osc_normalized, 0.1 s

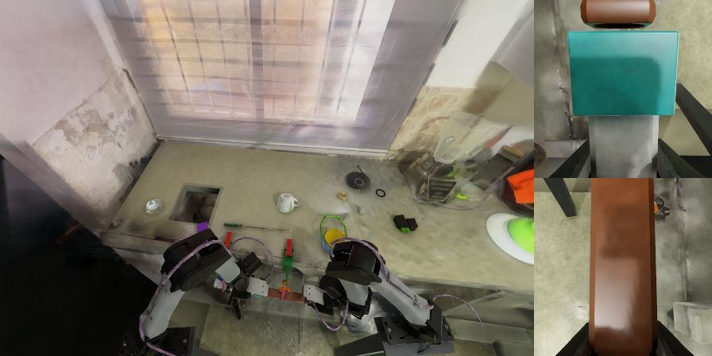R 133 -120 -157, 16 55 -82, 98 -19 6, 30. L 180 135 -130, 3 -16 -99, -98 19 -6, 30. Camera -79 64 875, 64 -3 -77, -4 -100 0

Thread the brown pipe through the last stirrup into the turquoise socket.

[0.001, 0.006, 0.001, 0.008, -0.002, 0.005, 0.58, 0.000, 0.003, -0.005, 0.000, 0.000, 0.000, 0.57]
